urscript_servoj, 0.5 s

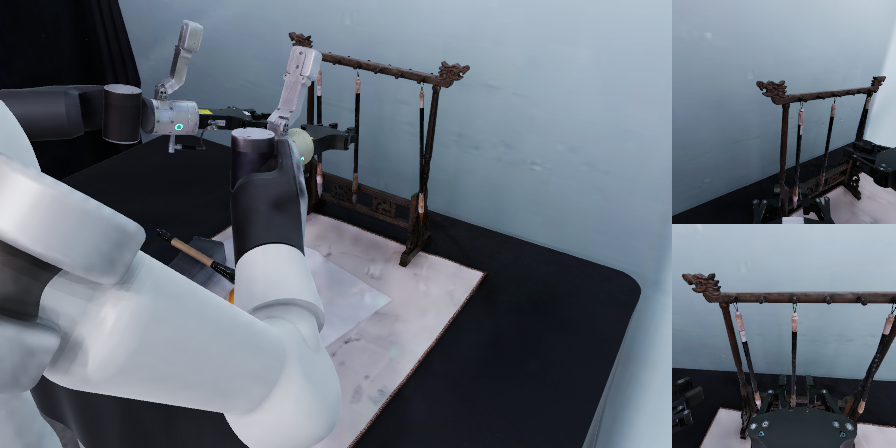R joints 41 7 -49 -81 41 22 -43, 646 18 245, 97 14 -19, 15 -99 1, 26. L joints -46 50 58 -92 -68 8 11, 625 169 233, 89 -40 -23, -40 -92 5, 27. Camera -110 -555 657, 67 52 -53, 61 -79 0
servoj([0.7222, 0.1265, -0.8514, -1.4174, 0.7235, 0.3843, -0.7500]) # right
rq_move(159) # right
servoj([-0.8074, 0.8788, 1.0193, -1.6092, -1.1934, 0.1476, 0.1901]) # left
rq_move(156) # left

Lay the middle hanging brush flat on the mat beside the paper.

servoj([-0.8804, 0.7985, 1.0122, -1.4540, -1.0832, 0.1745, 0.0580]) # left
rq_move(159) # left
